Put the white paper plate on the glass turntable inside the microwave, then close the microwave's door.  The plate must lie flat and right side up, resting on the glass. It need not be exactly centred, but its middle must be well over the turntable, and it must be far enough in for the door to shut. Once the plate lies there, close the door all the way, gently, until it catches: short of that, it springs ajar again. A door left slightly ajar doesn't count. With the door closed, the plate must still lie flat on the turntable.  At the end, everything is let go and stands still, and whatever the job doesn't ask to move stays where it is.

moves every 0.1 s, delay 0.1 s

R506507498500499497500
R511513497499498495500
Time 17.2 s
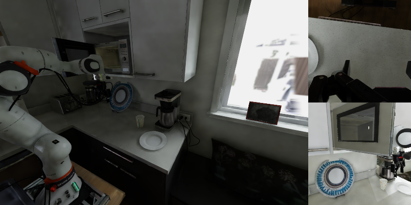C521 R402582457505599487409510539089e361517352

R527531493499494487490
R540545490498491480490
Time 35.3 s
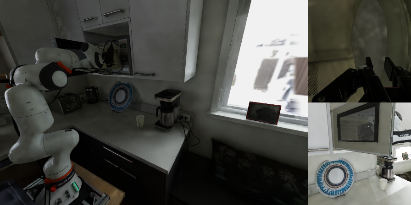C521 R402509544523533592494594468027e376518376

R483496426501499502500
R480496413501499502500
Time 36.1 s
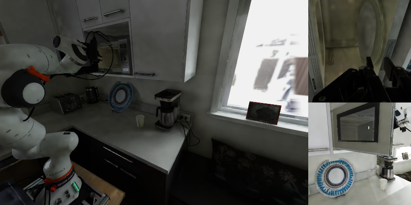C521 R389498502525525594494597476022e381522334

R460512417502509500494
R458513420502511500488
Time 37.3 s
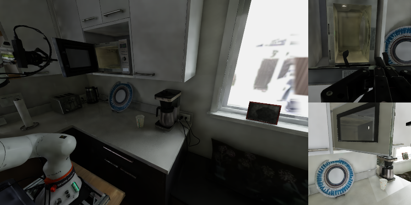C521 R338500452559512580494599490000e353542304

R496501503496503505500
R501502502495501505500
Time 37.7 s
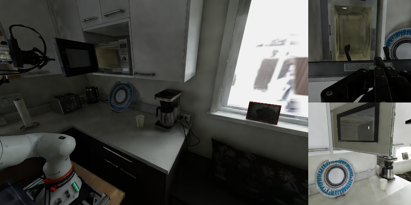C521 R335499452561512578493599490000e350541306

R502505500496501505500
R501504500496500503500
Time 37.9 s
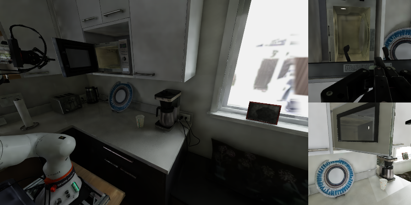C521 R335500452562514578492599489000e350540306

R501502500497500502500
hold
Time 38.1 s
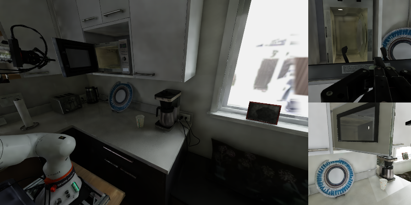C521 R335500452562516577489599488000e350540307

hold
hold
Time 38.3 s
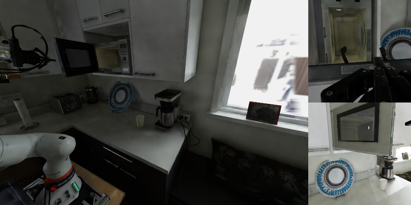C521 R335500453562517577488599488000e350539307

hold
hold
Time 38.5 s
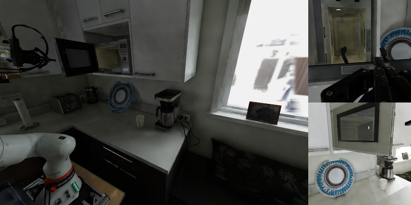C521 R336500453562517577489598487000e350539308

hold
hold
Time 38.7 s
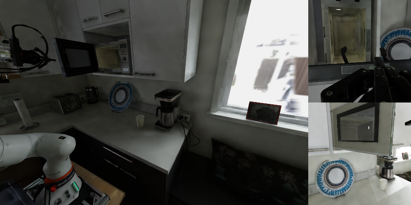C521 R336500453562517577489598486000e350539308

hold
hold
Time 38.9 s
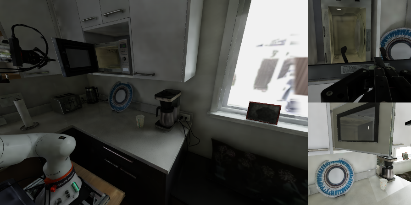C521 R335500452561518577489598486000e350539307

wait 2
R494501503
R487501507500499500500
R470501516500497500500
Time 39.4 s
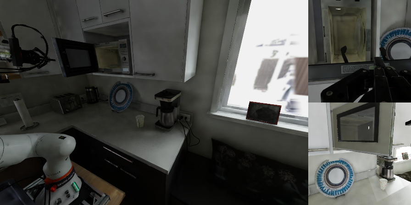C521 R335500452561518577489598486000e351539308

R454500525501496500500
R456498541501496500500
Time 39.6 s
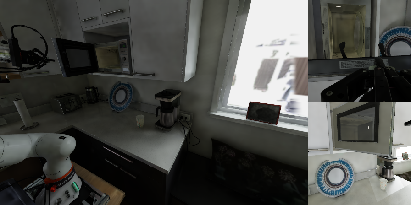C521 R332501453560518578490598485000e350538309

R465497556502497501500
R490495565502499502500
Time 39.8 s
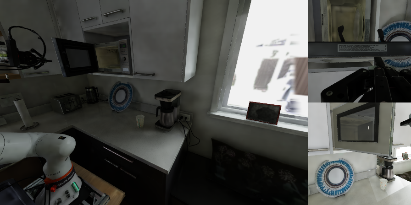C521 R325502457558518579492598484000e348536312

R508493568502499502500
R524492549503499502500
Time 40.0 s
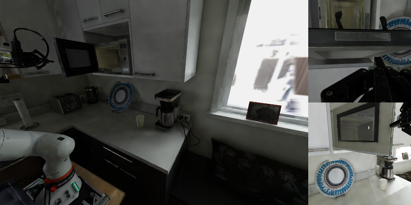C521 R324502465558519579491598483000e346533317

R533491528504499501500
R543491509505498500500
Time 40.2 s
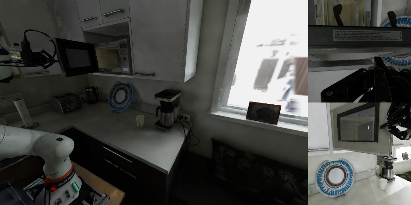C521 R328502473558521579490598482000e345531322

R551493498505497499500
R561497494504497498500
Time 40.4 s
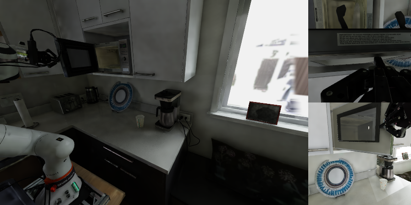C521 R334501475557521580488598483000e347530322

R569499493503496498500
R572500497503496497500
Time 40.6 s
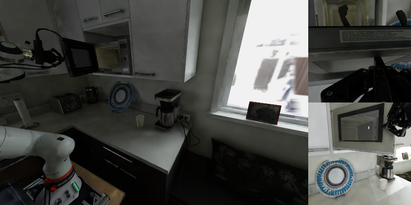C521 R344500475556520580488598484000e350530319

R573501501502495497500
R571502507502495497500
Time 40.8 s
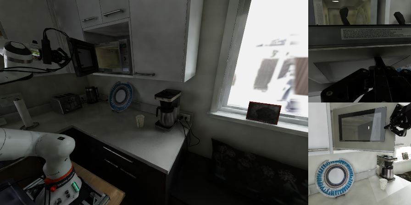C521 R355500475555520581488598484000e353531317

R569502512502495497500
R567502518502495497500
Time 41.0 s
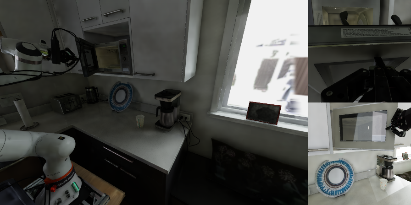C521 R367500476554520582488598484000e355531316

R565502523502495497500
R561501530502495497500
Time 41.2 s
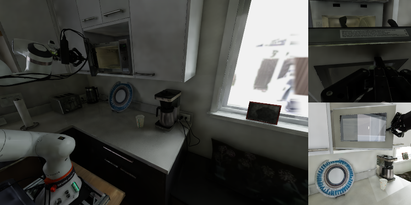C521 R378500478553520583489598484000e358530316

R559500536502495498500
R554498540502496498500
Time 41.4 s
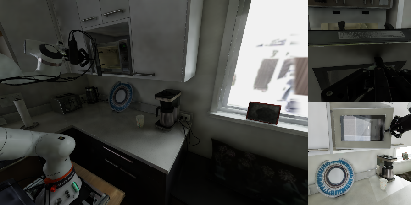C521 R388501482551520584489598484000e360529319

R551495542502496497500
R545492543502497497500
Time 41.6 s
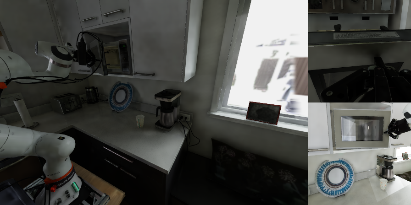C521 R397502487550520584488598484000e362526323

R540491544502497497500
R535490543502497497500
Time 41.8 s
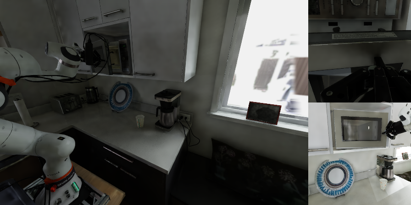C521 R404503493549520585489598483000e363523329

R532489542502497497500
R528488539502497497500
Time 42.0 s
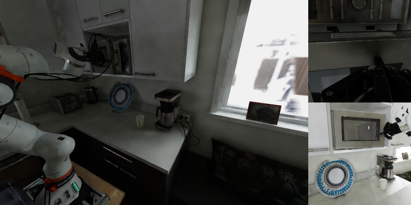C521 R409503498548521585489598483000e365521334

R525488536503497497500
R519488531503497497500
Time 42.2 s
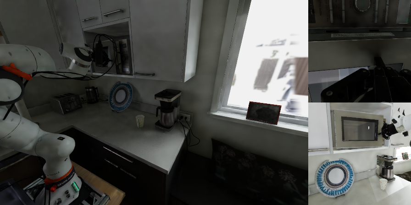C521 R413503503548521585489598482000e367519340

R514489527503497498500
R510489522503498498500
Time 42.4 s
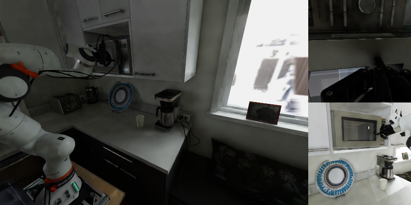C521 R417503507548520585490598482000e368518344

R508489519503498498500
R506489516503498498500
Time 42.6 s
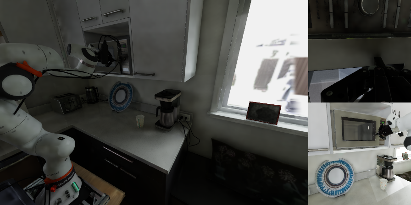C521 R418503510548520585490598482000e369517347

R506489516503498498500
R505489515503498498500
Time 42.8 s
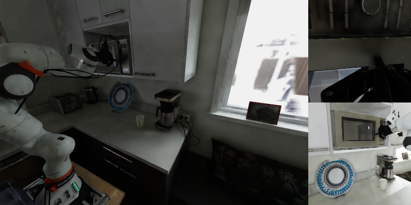C521 R419503511548520585490598482000e369517348

R504489513503497498500
R503489512503497498500
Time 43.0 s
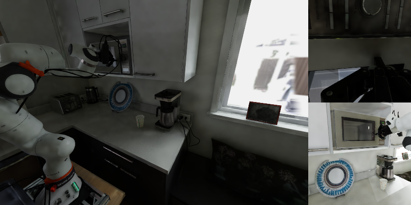C521 R419503511548520585490598482000e369517349

R503489512503497498500
R503489511503498499500
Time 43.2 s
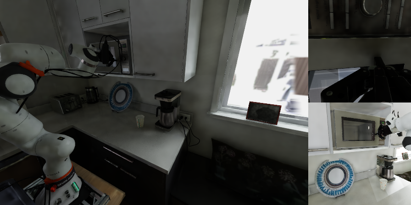C521 R419503512548520585491598482000e369517349

R502489510503498499500
R501491508503498499500
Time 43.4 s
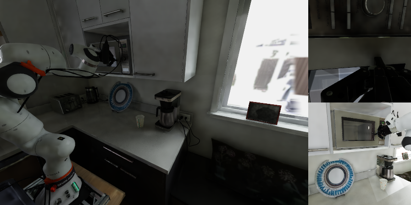C521 R420502513547519586491598483000e370517350

R501495504
R501497501
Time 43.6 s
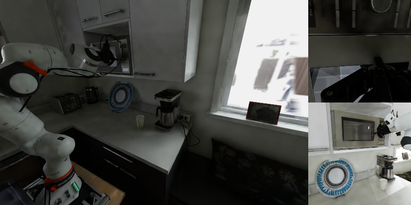C521 R420501514547518586492598484000e370517351

R501498501
R501498501
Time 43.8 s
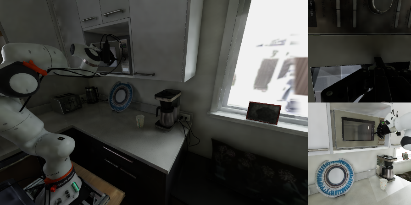C521 R420501514546518587492598484000e370517351

R501499501
R501499501
R501499501
R501499501
R501499501
R501499501
R501499501
R501499501
R498499495
R495499489
R489499478501500500514
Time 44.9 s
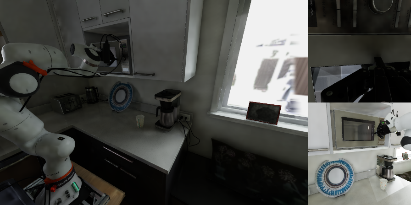C521 R420501514546518587492598484000e370517351

R483500466500500500511
R480502459500501500527
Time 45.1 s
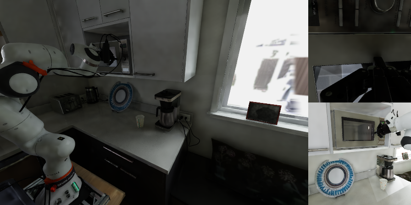C521 R419500514546517587492599485007e370517351

R478506455499501500517
R479510454498501501534
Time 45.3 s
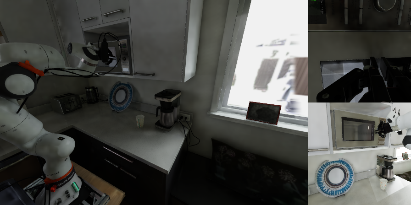C521 R417498511545515588493599486018e369517348

R481512455498502501524
R482514456497502501534
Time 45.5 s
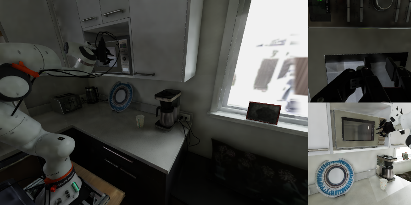C521 R414497506545515588493599487036e368518343

R481515457497502501525
R481515458497502501533
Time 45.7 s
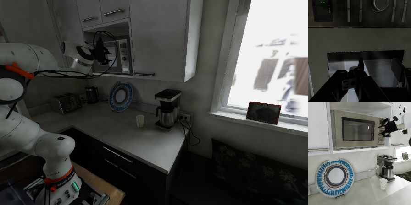C521 R413497502545514588493599487054e367519339

R481515459497502501523
R483516464497502501521
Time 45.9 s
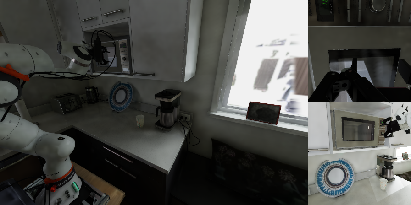C521 R411496499545514588493599487073e366520336

R486516469497502501511
R489516476497502502506
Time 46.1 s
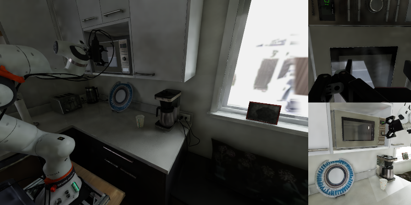C521 R409496495545514588493599488085e365521332

R492516481496502502500
R493516485496502502500
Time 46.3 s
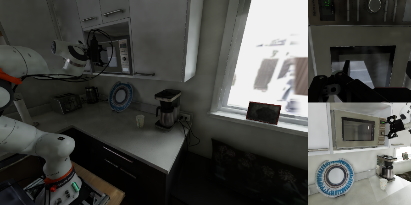C521 R409496494545514588493599488089e365522331

R493515487497501501500
R494514487497501501500
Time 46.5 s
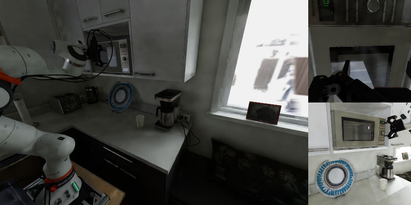C521 R409497493546515588493599487089e365522330

R494514487497501501500
R495512487
